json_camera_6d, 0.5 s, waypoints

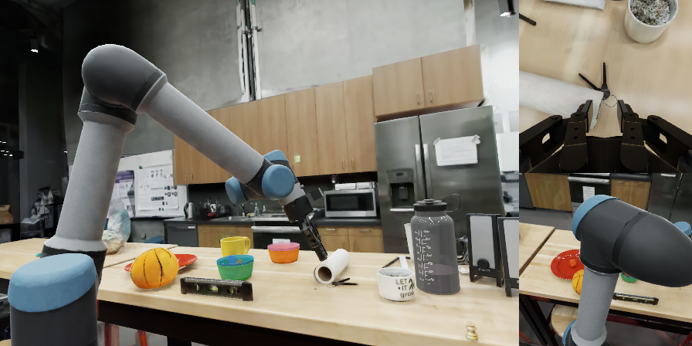R 167 214 810, 46 88 -14, -24 -3 -97, 30. Camera 274, -8 -100 5
{"arm": {"position": [0.167, 0.214, 0.810], "rotation": [0.857, -0.478, -0.192, -0.236, -0.033, -0.971], "gripper": 0.030}}

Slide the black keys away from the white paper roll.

{"arm": {"position": [0.245, 0.246, 0.791], "rotation": [0.857, -0.478, -0.191, -0.235, -0.034, -0.971], "gripper": 0.030}}
